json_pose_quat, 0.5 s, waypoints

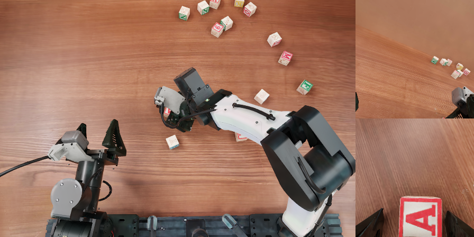R 323 58 20, 18 51 -84, 93 -37 -2, 55. L 240 227 177, 99 -7 -9, -3 -92 39, 91. Camera 64 30 783, 30 1 -95, -1 -100 -2
{"right": {"position": [0.323, 0.058, 0.020], "rotation": [0.167, -0.795, -0.538, -0.225], "gripper": 0.055}, "left": {"position": [0.240, 0.227, 0.177], "rotation": [0.159, 0.727, 0.120, 0.657], "gripper": 0.091}}

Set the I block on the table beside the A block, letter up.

{"right": {"position": [0.287, -0.042, 0.098], "rotation": [0.119, -0.890, -0.358, -0.255], "gripper": 0.056}}
